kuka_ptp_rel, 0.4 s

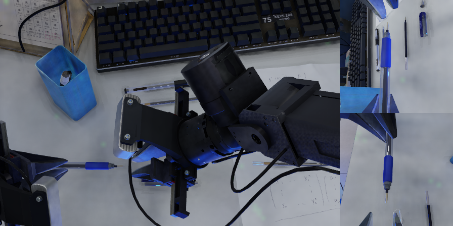R joints 40 108 71 -13 -32 -35, 287 78 100, 1 76 -65, 100 -3 -1, 20. L joints -2 70 21 9 40 92, 288 189 98, 57 -68 -47, -63 1 -78, 9. Camera -5 0 715, 52 5 -85, 1 -100 -6

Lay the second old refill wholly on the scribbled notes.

R: PTP_REL {A1 0.69, A2 1.21, A3 1.66, A4 -0.41, A5 0.43, A6 0.52}
R: GRIP(13.0)
L: GRIP(0.0)
